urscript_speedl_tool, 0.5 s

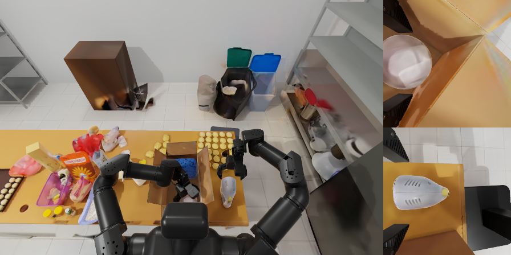R 214 1017 434, -1 97 -26, -100 1 5, 108. L -29 1125 335, 18 95 -26, -80 -1 -60, 108. Camera 1228, -1 77 63, 100 1 0

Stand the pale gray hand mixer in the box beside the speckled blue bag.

speedl(in_tool([-0.014, -0.003, 0.094, -0.01, 0.00, 0.00]), a=5) # right
rq_move(0) # right
speedl(in_tool([0.040, 0.003, -0.236, 0.00, 0.00, 0.00]), a=5) # left
rq_move(0) # left
